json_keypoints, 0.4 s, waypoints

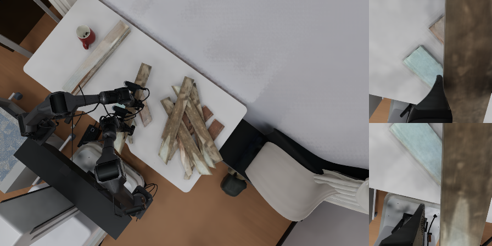R 236 -13 131, 0 0 -100, 30 -95 0, 99. L 362 23 126, -2 1 -100, 30 -96 -1, 61. Camera 356 -325 1443, 7 5 -100, 59 -81 0
{"right": {"points": [235.8, -12.7, 251.4, 218.0, 43.6, 131.2, 253.6, -70.2, 131.7]}, "left": {"points": [363.6, 21.6, 246.0, 373.5, -15.9, 125.5, 349.7, 61.1, 126.5]}}

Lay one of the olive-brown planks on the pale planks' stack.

{"right": {"points": [239.8, -23.5, 264.8, 220.6, 31.2, 143.9, 256.3, -82.8, 145.7]}, "left": {"points": [366.9, 30.2, 246.4, 371.1, 11.6, 126.2, 359.3, 50.3, 126.6]}}
